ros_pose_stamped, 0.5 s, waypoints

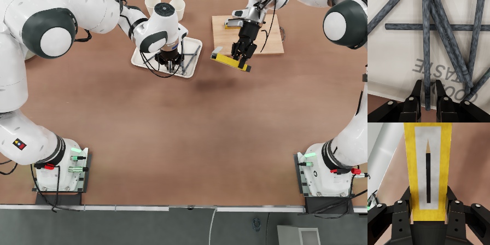R 385 -187 112, -82 29 -49, 57 44 -70, 45. L 430 105 24, 1 0 -100, 2 -100 0, 20. Camera -222 21 1028, 35 2 -94, 2 -100 -1
right_pose: {position: {x: 0.3846, y: -0.1871, z: 0.1123}, orientation: {x: -0.508, y: -0.697, z: 0.147, w: 0.484}}
right_gripper: {position: 0.0452}
left_pose: {position: {x: 0.4297, y: 0.1045, z: 0.0245}, orientation: {x: 1.000, y: 0.008, z: 0.003, w: 0.001}}
left_gripper: {position: 0.0203}

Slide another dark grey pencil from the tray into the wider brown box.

right_pose: {position: {x: 0.3845, y: -0.1870, z: 0.1124}, orientation: {x: -0.508, y: -0.697, z: 0.147, w: 0.484}}
right_gripper: {position: 0.0054}
left_pose: {position: {x: 0.4283, y: 0.1061, z: 0.0272}, orientation: {x: 1.000, y: 0.008, z: 0.000, w: 0.001}}
left_gripper: {position: 0.0003}
